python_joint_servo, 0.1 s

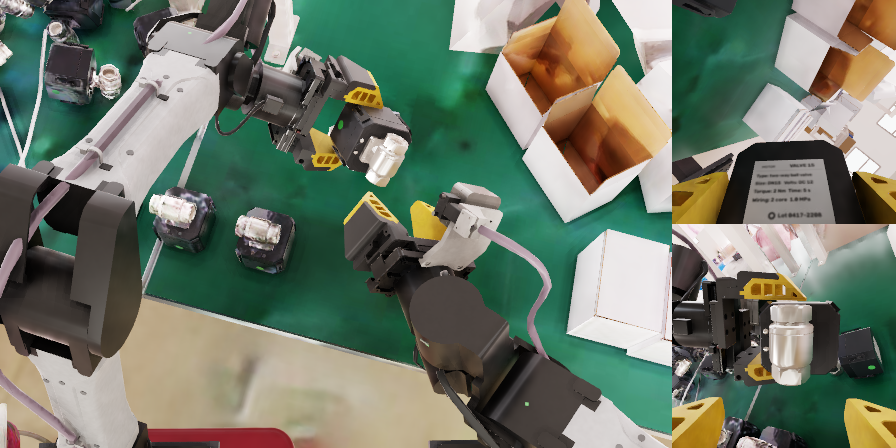R joints 50 44 24 2 35 44, 251 -71 229, 94 25 -24, 9 -84 -54, 59. L joints -18 113 90 -43 59 -59, 372 -38 182, -7 -87 -48, 51 -45 74, 62. Camera -11 4 864, 36 -2 -93, -1 -100 2
right.servo_j([0.878, 0.761, 0.426, 0.034, 0.606, 0.760])
right.gripper.move(0.059)
left.servo_j([-0.312, 1.980, 1.563, -0.759, 1.033, -1.028])
left.gripper.move(0.062)

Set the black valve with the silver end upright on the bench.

right.gripper.move(0.058)
left.servo_j([-0.299, 1.988, 1.549, -0.746, 1.042, -1.103])
left.gripper.move(0.045)
